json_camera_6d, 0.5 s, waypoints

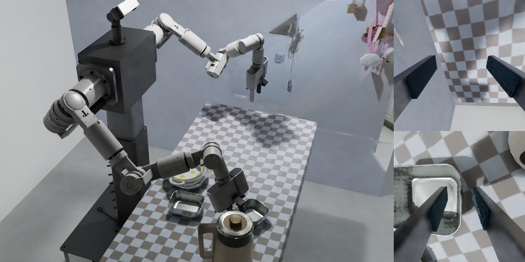R 161 328 1694, 35 85 40, -73 51 -46, 33. L 289 -179 2243, 4 73 69, -51 60 -61, 69. Camera 1280, 0 -83 -56
{"right": {"position": [0.161, 0.328, 1.694], "rotation": [0.594, 0.131, -0.794, -0.725, 0.515, -0.458], "gripper": 0.033}, "left": {"position": [0.289, -0.179, 2.243], "rotation": [0.857, 0.330, -0.396, -0.514, 0.604, -0.609], "gripper": 0.069}}

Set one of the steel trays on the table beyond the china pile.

{"right": {"position": [0.163, 0.337, 1.702], "rotation": [0.594, 0.130, -0.794, -0.725, 0.515, -0.458], "gripper": 0.000}, "left": {"position": [0.289, -0.179, 2.243], "rotation": [0.857, 0.330, -0.396, -0.514, 0.604, -0.609], "gripper": 0.070}}
